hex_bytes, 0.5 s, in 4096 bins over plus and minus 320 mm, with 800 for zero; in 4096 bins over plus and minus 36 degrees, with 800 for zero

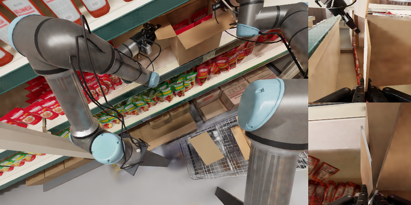R 214 539 765, -21 65 73, -95 4 -30, 6. L -98 515 664, 67 14 73, -11 99 -10, 4. Camera 771, -21 89 41, 97 23 0

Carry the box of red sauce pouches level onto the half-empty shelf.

7D3813840800800800FF87B3802818800800800FFF
